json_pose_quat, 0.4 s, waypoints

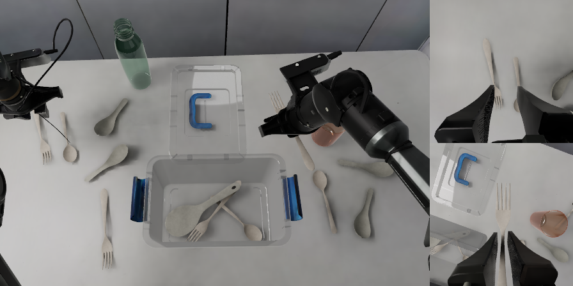R 364 -155 188, 28 10 -95, 31 -95 0, 15. L 463 404 96, 12 4 -99, 25 -97 -1, 32. Camera 45 10 834, 40 -2 -92, -5 -100 0
{"right": {"position": [0.364, -0.155, 0.188], "rotation": [0.025, -0.976, -0.156, -0.150], "gripper": 0.015}, "left": {"position": [0.463, 0.404, 0.096], "rotation": [0.014, -0.990, -0.125, -0.061], "gripper": 0.032}}

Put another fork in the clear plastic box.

{"right": {"rotation": [0.026, -0.976, -0.156, -0.151], "gripper": 0.000}, "left": {"position": [0.473, 0.424, 0.093], "rotation": [0.010, -0.986, -0.154, -0.066]}}
